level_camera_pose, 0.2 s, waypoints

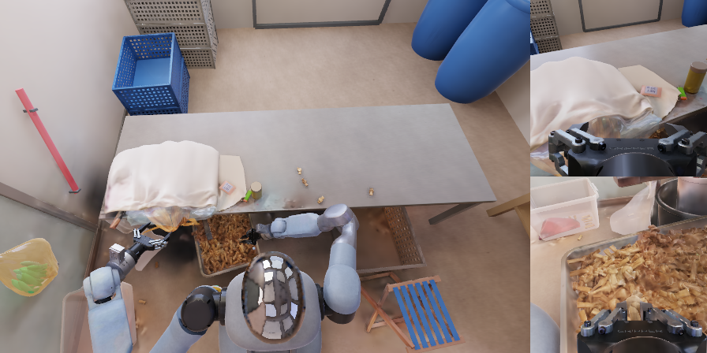R -148 1447 311, -74 67 -7, -3 7 100, 18. L -443 1031 279, 29 56 77, 93 1 -36, 103. Camera 1273, 0 89 45, 100 0 0
R463862328426567493497507600018 L389758320529556577593501464103

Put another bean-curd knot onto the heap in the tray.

R465881330433574508512500599000
